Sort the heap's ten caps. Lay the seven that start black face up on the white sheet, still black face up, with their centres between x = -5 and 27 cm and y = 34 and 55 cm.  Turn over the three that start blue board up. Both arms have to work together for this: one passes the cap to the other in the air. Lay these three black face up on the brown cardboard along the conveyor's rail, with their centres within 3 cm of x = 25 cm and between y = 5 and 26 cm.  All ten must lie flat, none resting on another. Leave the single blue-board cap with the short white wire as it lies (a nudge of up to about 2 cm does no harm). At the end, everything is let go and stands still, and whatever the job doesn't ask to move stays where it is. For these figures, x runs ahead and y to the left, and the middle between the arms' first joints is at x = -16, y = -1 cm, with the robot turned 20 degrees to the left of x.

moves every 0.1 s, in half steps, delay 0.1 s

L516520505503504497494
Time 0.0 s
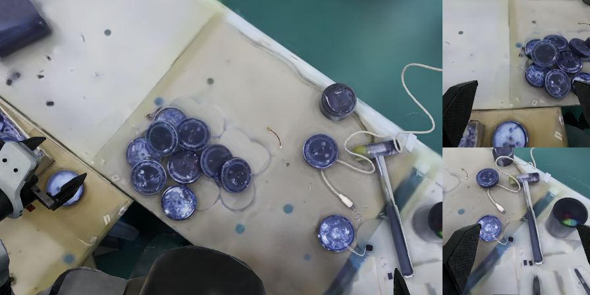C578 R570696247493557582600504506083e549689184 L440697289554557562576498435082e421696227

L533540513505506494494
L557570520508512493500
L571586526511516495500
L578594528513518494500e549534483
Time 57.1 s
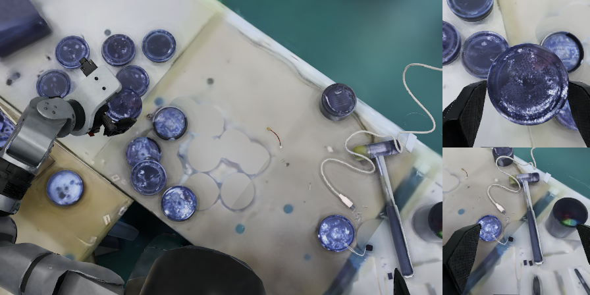C578 R570696247493557582600504506083e549689184 L451723324550578537563497422064e421681263

L406552567499494504490
L437576532495496504490
L455574516497496505490
L471554503500498506490
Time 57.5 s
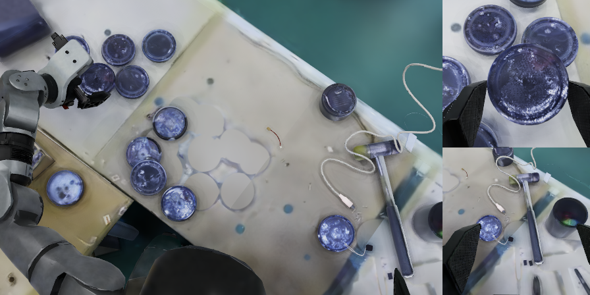C578 R570696247493557582600504506083e549689184 L443734330549579537564496423064e426684269

L482536502
L488514502
L493502504
L494498502
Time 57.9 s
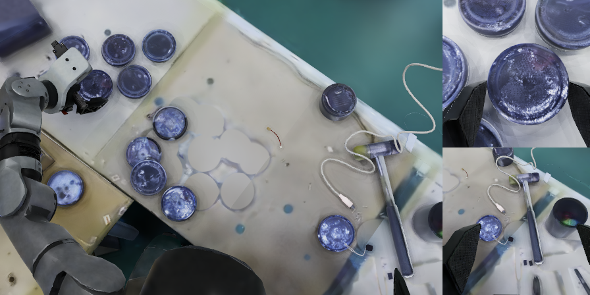C578 R570696247493557582600504506083e549689184 L441738330549579537564497423064e429686270

L494498502
L494498502
L494498502
L494498502
L494498502
L496498501
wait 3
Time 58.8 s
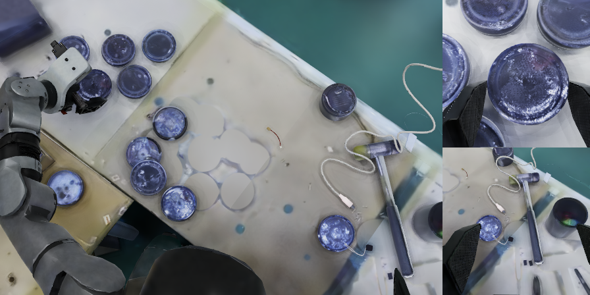C578 R570696247493557582600504506083e549689184 L440738330548579538564498423064e429686270

hold
hold
hold
L501500502500500500514
L501500502500500500514
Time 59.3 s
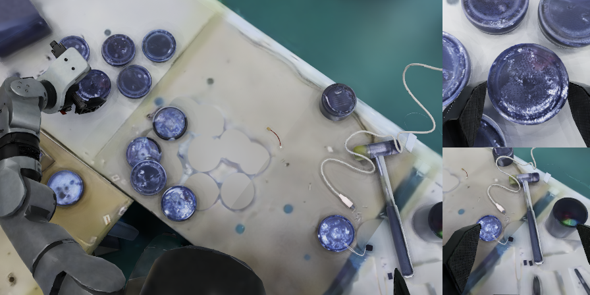C578 R570696247493557582600504506083e549689184 L440738330548580537564498423066e429686270

L500500500499500498511
hold
hold
L504500501
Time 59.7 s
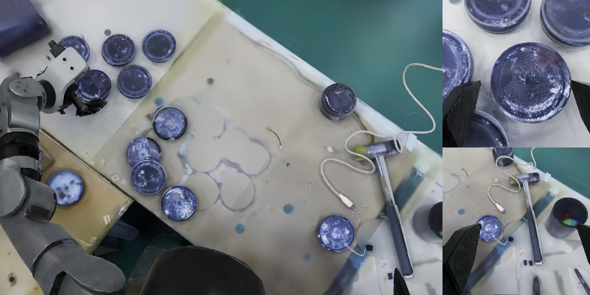C578 R570696247493557582600504506083e549689184 L440738330548579538565498424077e429686270

hold
L504472499
L503442497500504500500
L514438491512520511500
